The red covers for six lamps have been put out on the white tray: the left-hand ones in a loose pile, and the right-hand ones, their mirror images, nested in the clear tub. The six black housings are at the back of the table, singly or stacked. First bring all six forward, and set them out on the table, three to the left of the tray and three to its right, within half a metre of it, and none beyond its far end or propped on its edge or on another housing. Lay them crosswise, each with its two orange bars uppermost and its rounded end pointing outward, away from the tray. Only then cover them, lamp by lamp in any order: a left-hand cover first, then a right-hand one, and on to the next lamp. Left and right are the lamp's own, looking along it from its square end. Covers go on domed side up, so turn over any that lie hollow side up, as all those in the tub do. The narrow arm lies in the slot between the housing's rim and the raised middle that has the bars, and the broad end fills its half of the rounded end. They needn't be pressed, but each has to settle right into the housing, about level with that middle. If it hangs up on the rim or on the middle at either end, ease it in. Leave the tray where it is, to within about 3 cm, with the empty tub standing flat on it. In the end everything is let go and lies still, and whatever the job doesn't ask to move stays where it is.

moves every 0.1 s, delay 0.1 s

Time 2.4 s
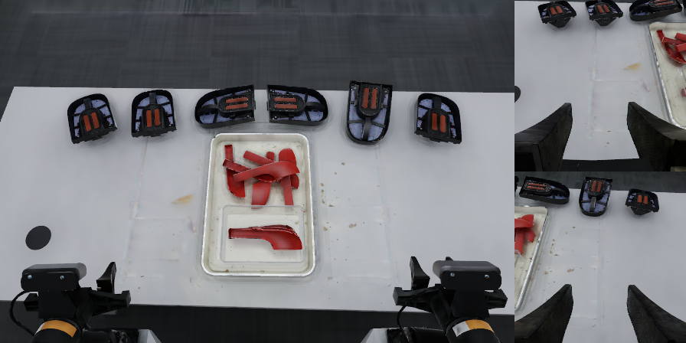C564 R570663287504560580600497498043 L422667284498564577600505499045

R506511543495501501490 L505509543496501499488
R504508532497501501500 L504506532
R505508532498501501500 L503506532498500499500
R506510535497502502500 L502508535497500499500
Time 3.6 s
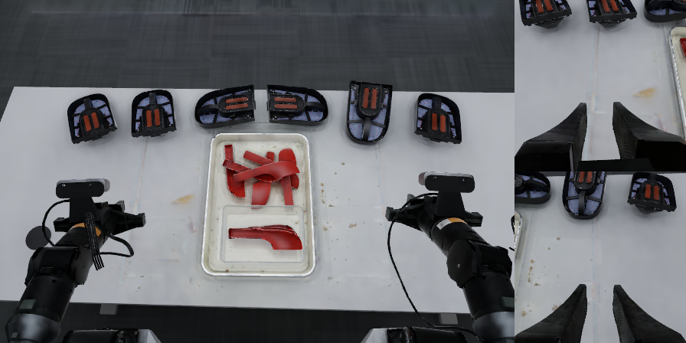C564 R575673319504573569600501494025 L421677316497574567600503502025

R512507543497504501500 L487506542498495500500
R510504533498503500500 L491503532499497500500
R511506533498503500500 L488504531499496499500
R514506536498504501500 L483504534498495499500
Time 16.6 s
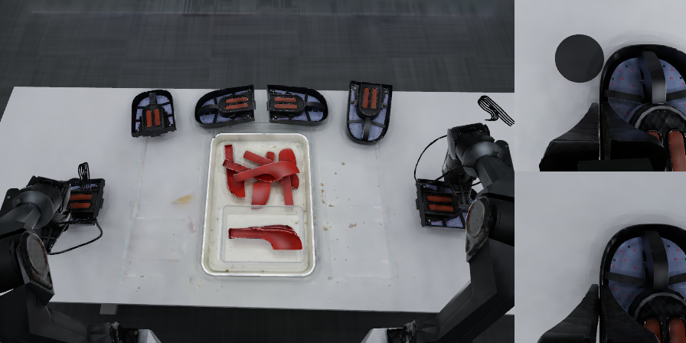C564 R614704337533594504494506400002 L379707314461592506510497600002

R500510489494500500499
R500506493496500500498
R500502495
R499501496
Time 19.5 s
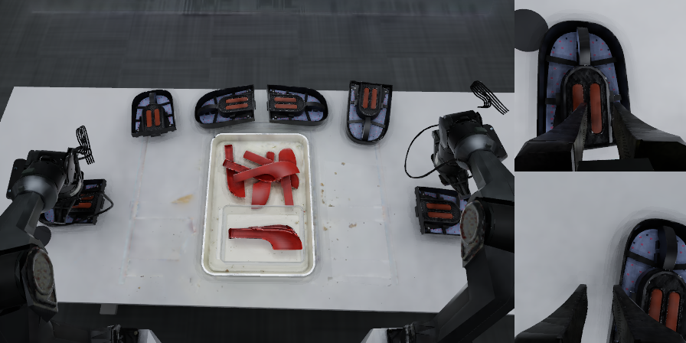C564 R607698340531595503517498401024 L391694331470593522510480597024

R489501510497488502500 L524501522502501492500
R488501511497487502500 L527502524502502491500
R487501513497486503500 L531501529502502490500
R489501510497489502500 L525501522501501492500
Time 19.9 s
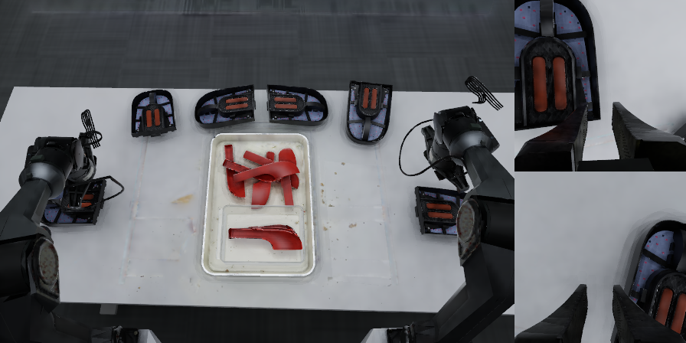C564 R603698343529595505530496405024 L399693341479594528510474596024

R488501510497488502500 L526502521501501491500
R487501511497487502500 L529503522500502491500
R486501512497485502500 L534503526501502489500
R489501510497489502500 L527503520500502491500
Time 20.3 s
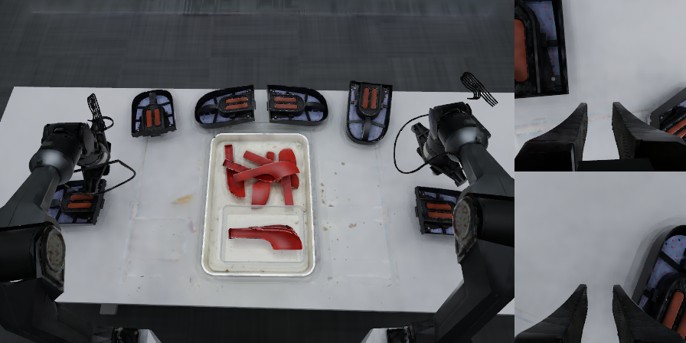C564 R600697347527596507543494410024 L408693349488594531508470595024

R488501510497489502500 L528504519500502491500
R487500511498488502500 L532504520499502491500
R486500512498485502500 L537505523500503490500
R488501509498488501500 L530504518499502491500
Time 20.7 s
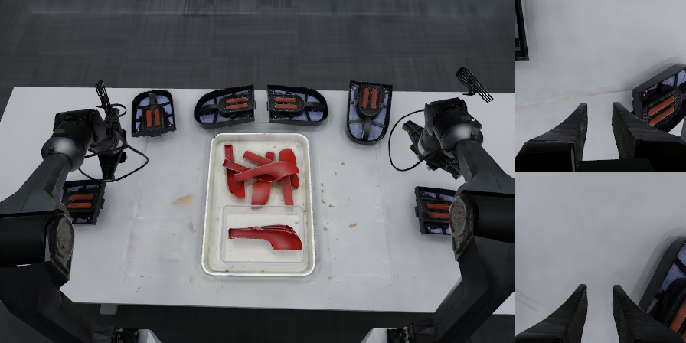C564 R597697350525596509555493417024 L418693357497594533507467594024

R488501510498488501500 L530505517499502491500
R486501512498487501500 L534505518499502490500
R485500513498485502500 L539505520499503489500
R487500511498488502500 L532504515498503491500
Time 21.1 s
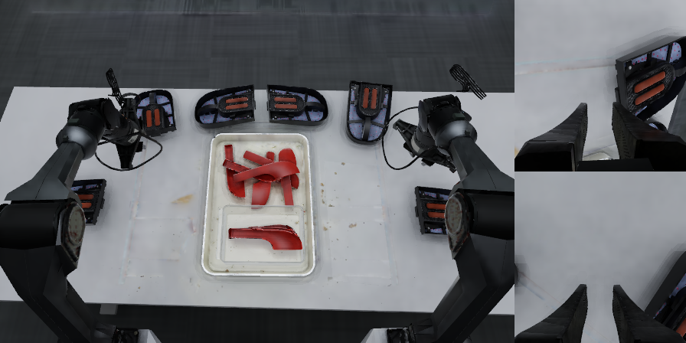C564 R593697353524597511566492425024 L428694364507594534504465594024

R487501510498488502500 L532505514498503492500
R486501510498487501500 L535505515498503491500
R484501511498485501500 L541506517498503489500
R487500509498488501500 L533505512497502491500
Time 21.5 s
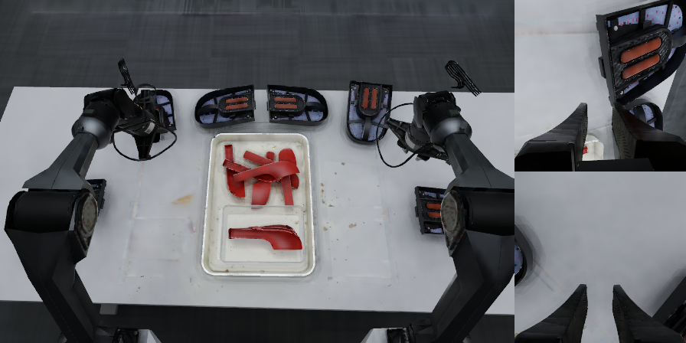C564 R589697356521597512576492435024 L438694370516592534504465593024

R487500510499488501500 L534505511497503491500
R485500510498487501500 L536505512497503491500
R484501511498486501500 L542505514497503489500
R487501509498488501500 L534505509497502491500
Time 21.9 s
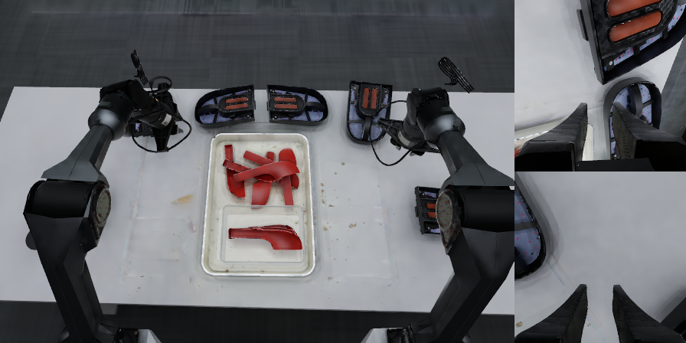C564 R585697359519597514584491447024 L449695376526591533503465594024

R486501509499488501500 L535504508496502491500
R485500510499487501500 L538504509496502491500
R484500511499485501500 L543503511496502489500
R486500509499488501500 L535504507496502491500
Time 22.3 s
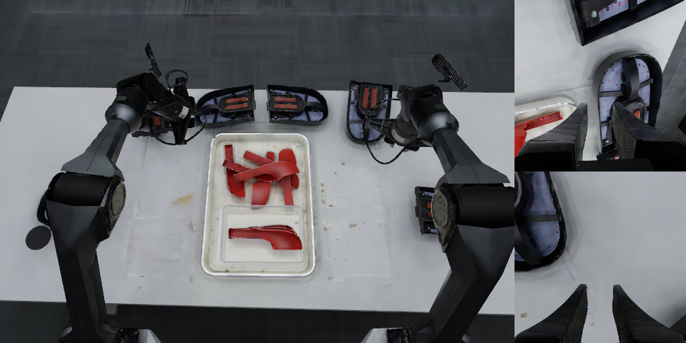C564 R581697362517597516591490459024 L461696381534588532502466594024

R482500510498485501500 L521503502496501494500
R478500513498481501500 L509502498497501497500
R482500510495463497500 L504501498
R489501506493447492500 L502501498
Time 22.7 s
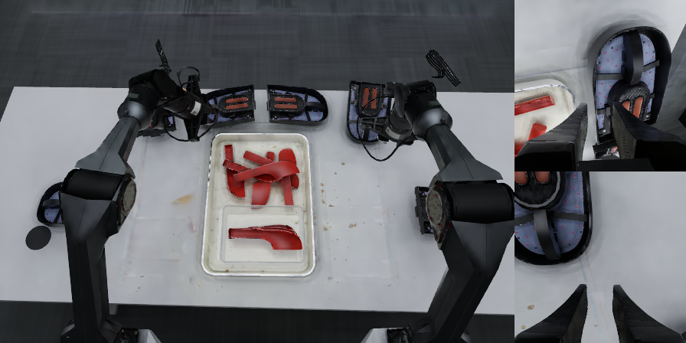C564 R577697365514598517597490477024 L468697382539587529501468595024

R485501508494450493500 L502501498
R480500512497460496500 L502501498
R474499515499470499500 L502501499
R470499516499473500500
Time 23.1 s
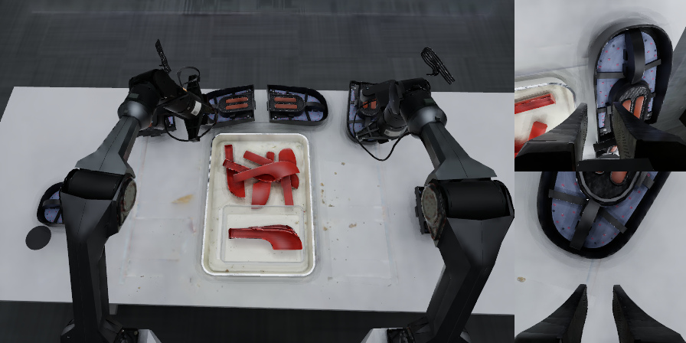C564 R572697367512598518595483528024 L468697382540587529501468595024

R469500515500474500500
R469500514500474500500
R469500513500474500500
R469499514501474500500
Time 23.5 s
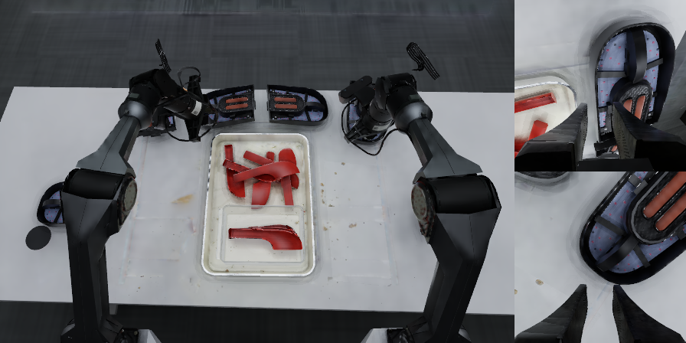C564 R563697372507597521582482554024 L468697382541587528501469595024

R469499513501475500500
R469499513501475500500
R468499512501475500500
R467499511501474500500
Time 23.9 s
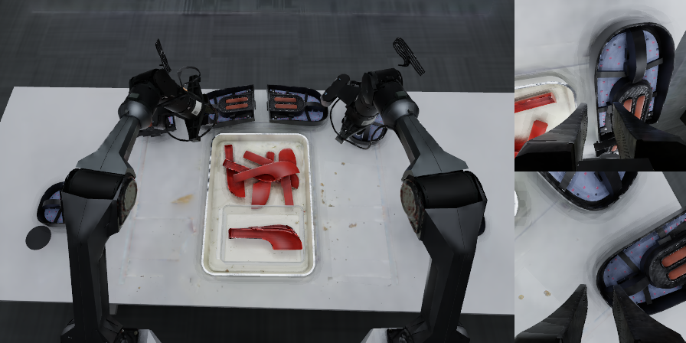C564 R553697376502597524564480575024 L468697382541587528501469595024

R467500510502474499500
R467500510502474499500
R467499509503475500500
R466499509503474500500
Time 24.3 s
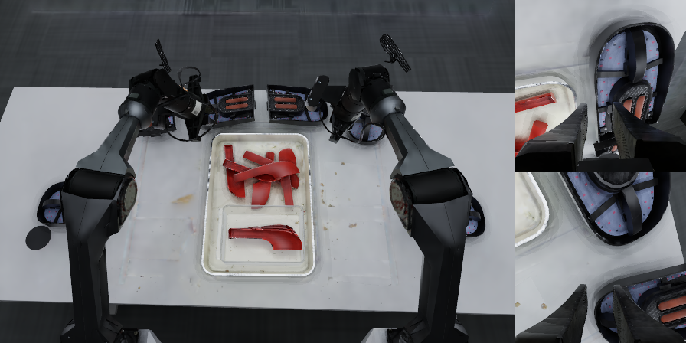C564 R544697379497597526540478589024 L468697382541587528501469595024

R467498508503476500500
R471499507502479500500
R475499505502483500500
R483500502501488500500
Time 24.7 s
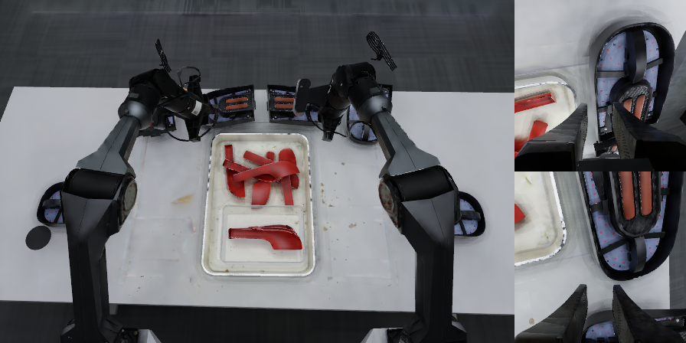C564 R534697382491596527516474595024 L468697382541587528501469595024

R485500502501490501500
R487499502501491501500
R486499502501492501500
R486499502501492501500
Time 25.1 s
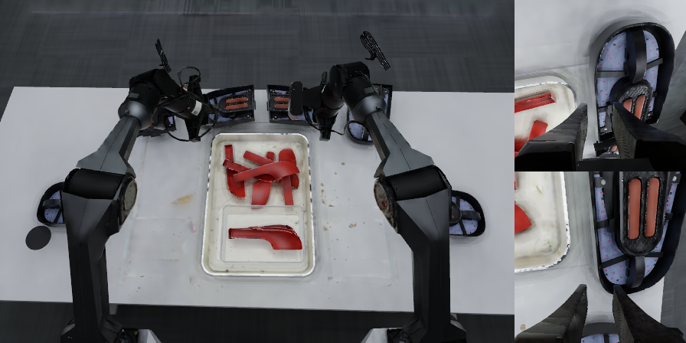C564 R531697383489595528506473596024 L468697382541587528501469595024

R486499502500492501500
R485499501500491501500
R487499500500493501500
R490499500500495501500
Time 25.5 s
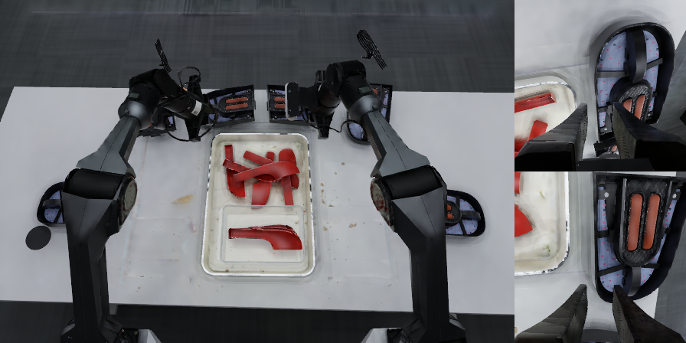C564 R528697383487595528498472596024 L468697382541587528501469595024

R493500500500497501500
R494500500
R495500500
R495500500
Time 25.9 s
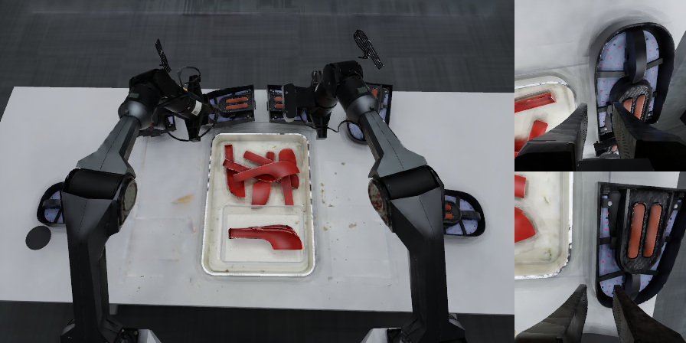C564 R527697383487595528496471596024 L468697382541587528501469595024

R496499500
R497499499
hold
hold
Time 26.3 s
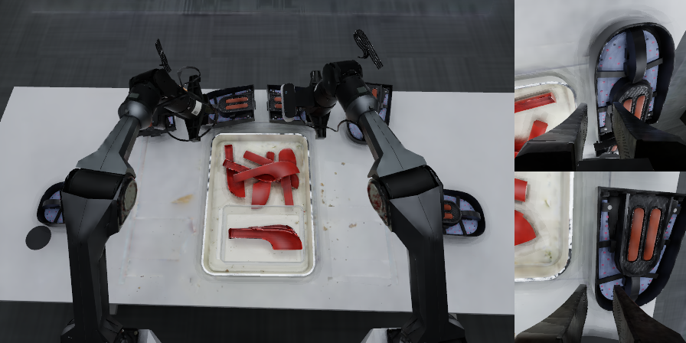C564 R526697383486595527495472596024 L468697382541587528501469595024

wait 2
R499509502 L505509503500499503500
R498516503 L510516505499498505500
R497520504 L512519506499497506500
R498516503 L509514503499498505500
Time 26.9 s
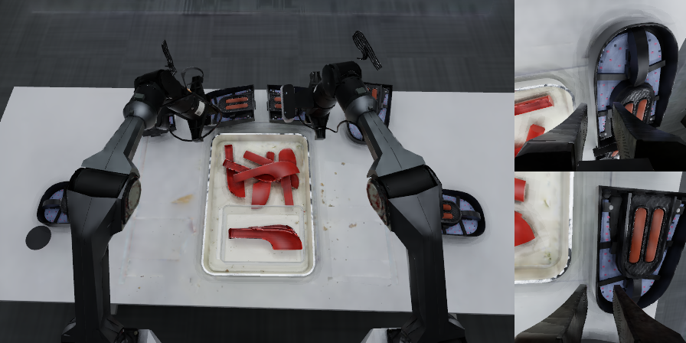C564 R526699384486595527495472596024 L470700383538588527501470595024

R498514503 L506511503500499503500
R498513504 L504510504
R499512504 L503510505
R499511504 L504509505
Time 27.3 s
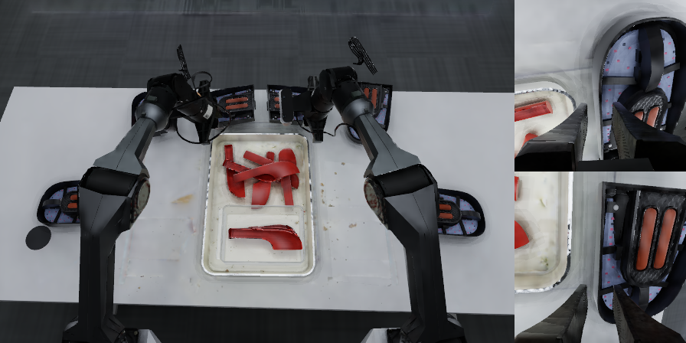C564 R525704384486595526495473596024 L472704383535590526501472596024

R498508505 L504508506
R498507506 L504507507
R498507505 L504507507
R498506505 L503506506
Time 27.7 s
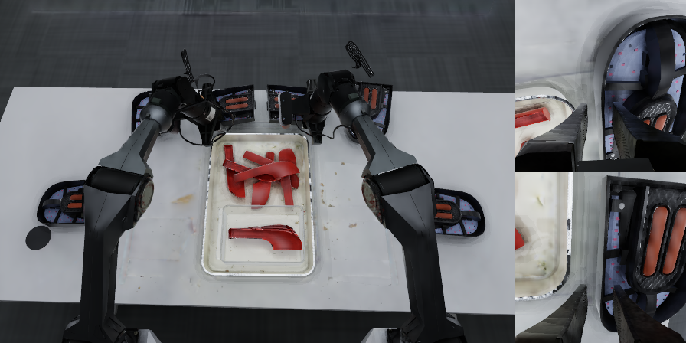C564 R525707384486596526495473596024 L474707384535590525501472596024

R499503505 L502503505
R499500505 L501500505
R499499504 L500499505
R499499504 L500499504
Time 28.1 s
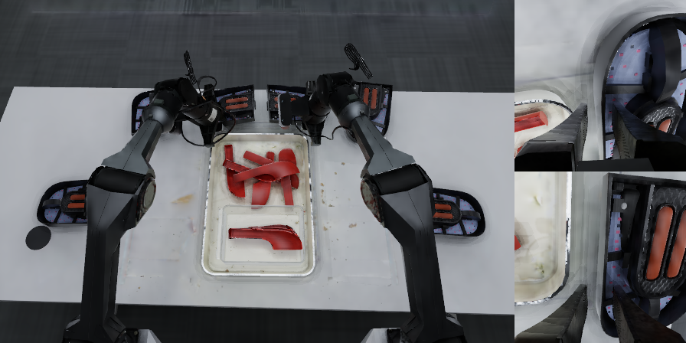C564 R525708385486596526495473596024 L474709384535590526501472596024

R499499504 L500499503
R499499504 L500499503
R499499503
hold
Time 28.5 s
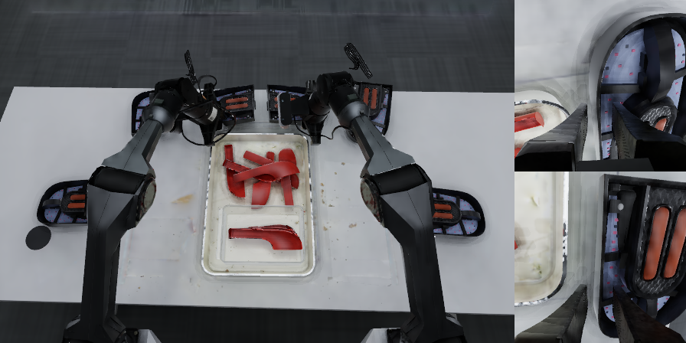C564 R525708385486595527495472596024 L474709385535590527501471596024

hold
hold
hold
R500500500500501500475 L500500500500500501476
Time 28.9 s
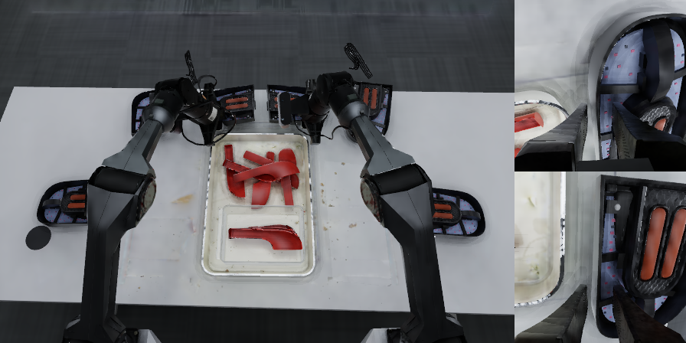C564 R524708386486595527495472596024 L474709385534590527501471596024

R500500500500501501475 L500500500500500501476
R500500500500500500490 L500500500500500500487
L501503498499500500491
R500496501 L501502498499500500491
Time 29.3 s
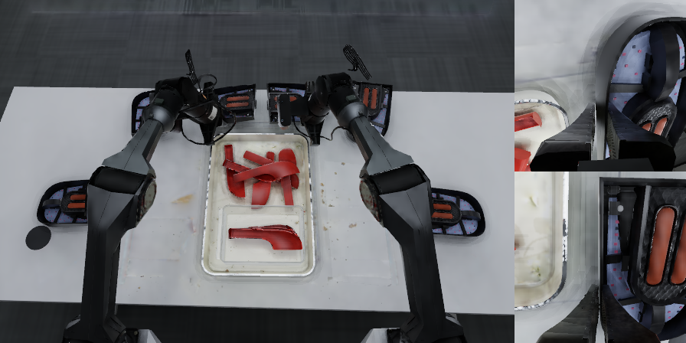C564 R524709385486595526495473596003 L474708385534590528501470595009

R500495501 L501502499499500500491
R500495501 L501501499
R500495501 L501501499
R500488501 L501493499
R499480501502500501498 L500485499
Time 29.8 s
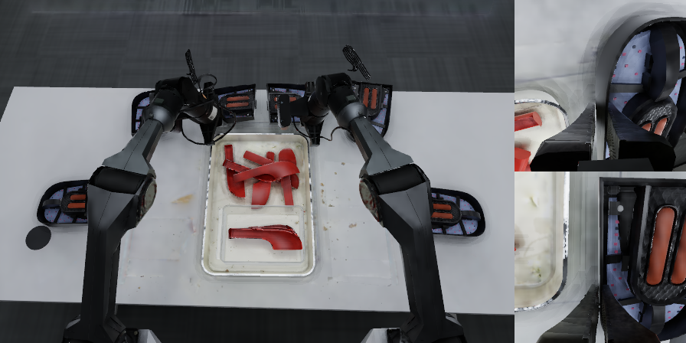C564 R524709385486595526495473596003 L474708385534590528501470595009

R500471501 L500475499
R499464501503500501498 L500466500
R499472501 L500469502
R500482501 L500475504504500499491
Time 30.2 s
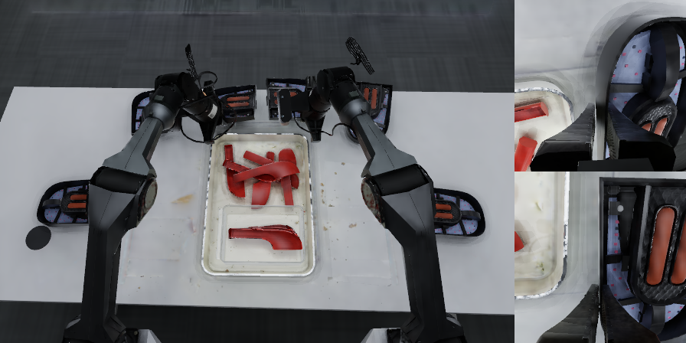C564 R524703385485595527494472596003 L474705384533591524501474597009

R500491501 L500481504504500499491
R500495501 L500482504504500499491
R500495501 L500482505504500499491
R500496501 L500482505504500499491
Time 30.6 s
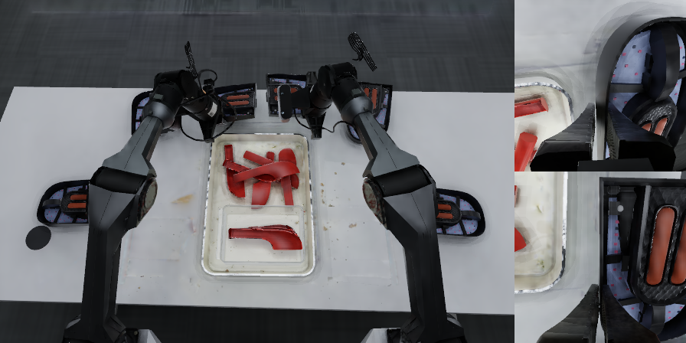C564 R524700385485595528495471595003 L474704384533591524501474597009

L499483504504500499491
L499487504503500499491
L499492503
L500498502
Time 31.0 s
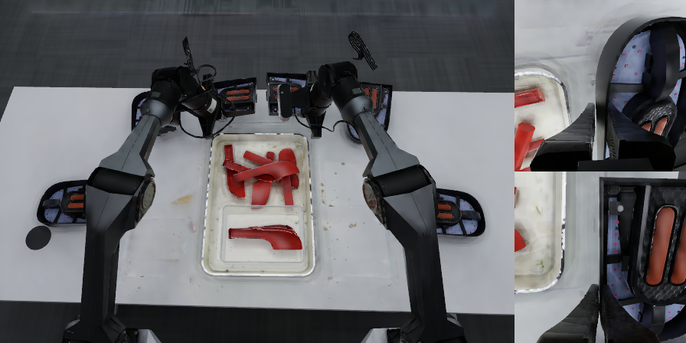C564 R524699385485595528495471595003 L474700385534590527501471596009

L500500501
hold
hold
L500502499
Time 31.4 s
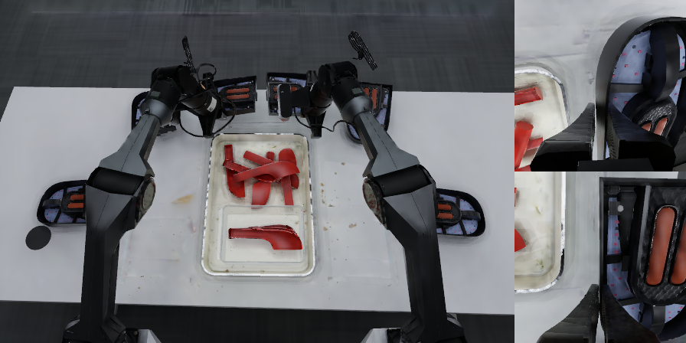C564 R524699385485595528495471595003 L475699385534590527501471596009

R508497487 L495488498502500500491
R515494475 L490474497505500499491
R517494473500501500498 L488468497507500499491
R518495472 L482465496508500499491
R520497469 L477467494508500499491
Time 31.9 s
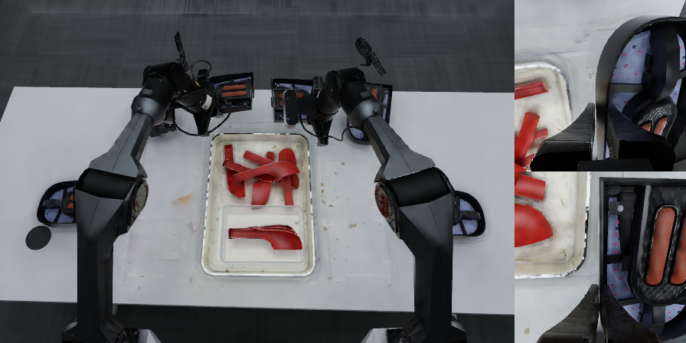C564 R527697377486595528495471596002 L472692383534589530501467595009

R521498464499501501498 L473470490508500500491
R516500474 L478478493507500500491
R516500473 L477481490506500501491
R516501469499501501498 L474482486506500501491
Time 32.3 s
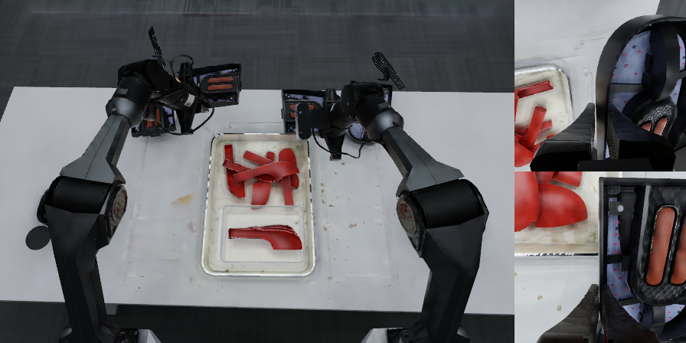C564 R533694367486595527496472596002 L465683380535587536501461592009

R519502463 L469481482506500501491
R515503472 L475485488506500501491
R515504471499501500498 L474487486506500501491
R515505467498501500498 L473490482505500502491
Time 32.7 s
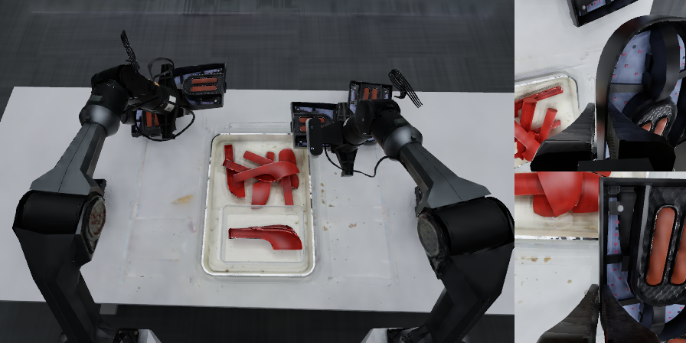C564 R538693356485595526497473596002 L456677374534585540502457590009

R517505461 L469490477505500502491
R514506470 L475492483505500502491
R513507469498501500498 L475494482505500502491
R514507466498502500498 L474497478504500502491
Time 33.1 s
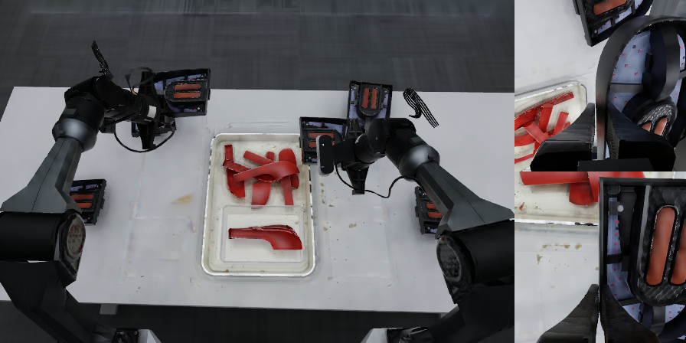C564 R543693345486596525497474597002 L447673367532584543503453588009

R515508460497502500498 L470498473504500502491
R512508468497501500498 L476499479503499502491
R511509468497501500498 L478501478503499502491
R512509465497501501498 L477503475503499503491
